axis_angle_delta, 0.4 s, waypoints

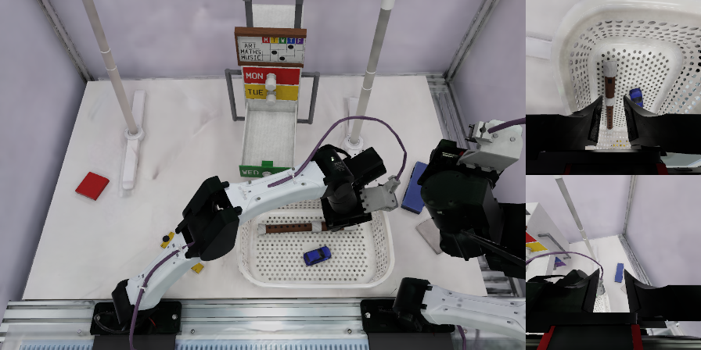R 183 -305 392, 95 -28 -13, -28 -96 0, 47. L 214 -161 70, 2 -33 -94, -100 -7 1, 39. Camera -175 0 944, 51 2 -86, 0 -100 -2

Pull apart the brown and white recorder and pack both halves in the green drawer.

right position: 0.0 0.0 0.0; rotation: -0.72 0.64 0.27 0.1; gripper: 4.8
left position: 0.5 -0.5 -2.9; rotation: -0.44 -0.60 -0.66 0.6; gripper: 3.9
